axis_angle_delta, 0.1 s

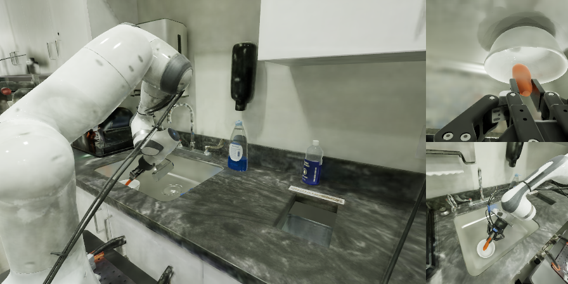R 466 408 -50, -14 70 -70, -97 -23 -5, 21. Camera -100 -441 395, 80 54 -27, 56 -83 0

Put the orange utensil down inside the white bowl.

position: -0.4 1.1 -2.0; rotation: 0.95 0.08 -0.31 1.9; gripper: 0.0
